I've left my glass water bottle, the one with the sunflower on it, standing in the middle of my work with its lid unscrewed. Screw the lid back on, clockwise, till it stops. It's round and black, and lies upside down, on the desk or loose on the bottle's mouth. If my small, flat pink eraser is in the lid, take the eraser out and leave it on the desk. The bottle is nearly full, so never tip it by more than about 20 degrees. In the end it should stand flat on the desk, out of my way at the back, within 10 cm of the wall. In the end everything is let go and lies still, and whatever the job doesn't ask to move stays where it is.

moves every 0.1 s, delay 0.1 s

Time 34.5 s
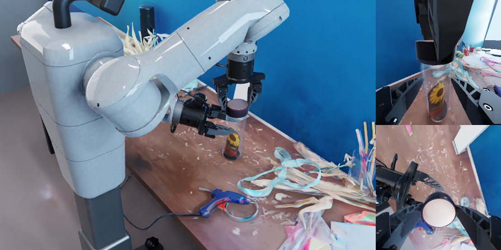C535 R535664505500600500598500520067e529563437 L536679505597521484484501401059e404645550

hold
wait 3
R500500500500503500490
R500500500500507500490
R500500500500508500490
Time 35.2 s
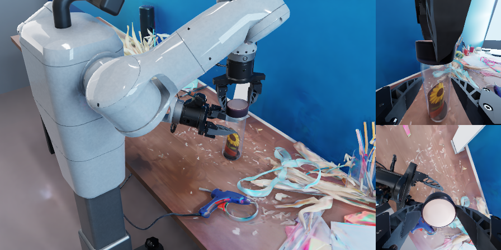C535 R535664505500600500599500516067e529563437 L536679505597521484484501401059e404645550

R500500500500508500490e489487508
R500500500500508500490e486485511
R500500500500507500490
R500500500500507500490
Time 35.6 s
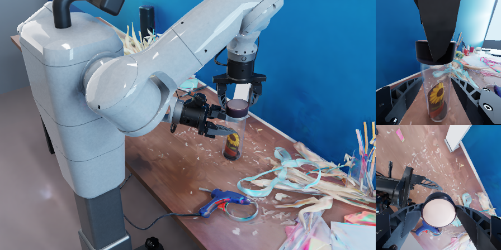C535 R535664505499600500600501504067e526559439 L536679505597521484484500401059e404645550

R500500500500508500490e485488511
R500500500500508500490e481485514
R500500500500508499490
R500500500500505499490
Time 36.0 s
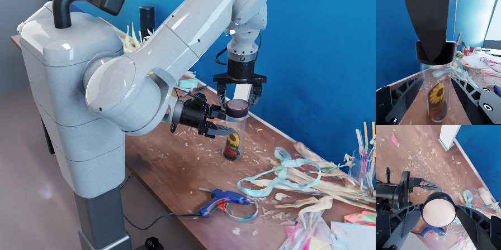C535 R535664505500600500600500490067e521556442 L536679505597521484484500401059e404645550

hold
hold
hold
R500500500500503500490
R500500500500506500490
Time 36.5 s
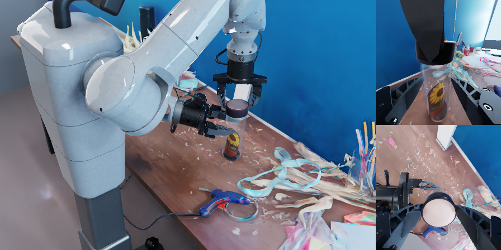C535 R535664505500600500599500488067e520555443 L536679505597521484484500401059e404645550

R500500500500508500490
R500500500500508500490e482491513
R500500500500500500490
R500500500500500500490
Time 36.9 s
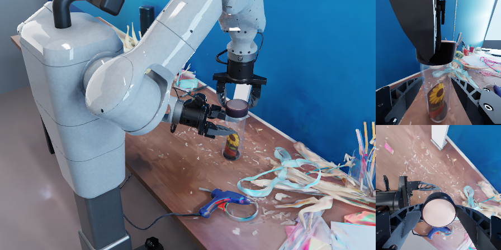C535 R535664505500600500598500480067e516553445 L536679504597521484484501401059e404645550

hold
R499499500
hold
hold
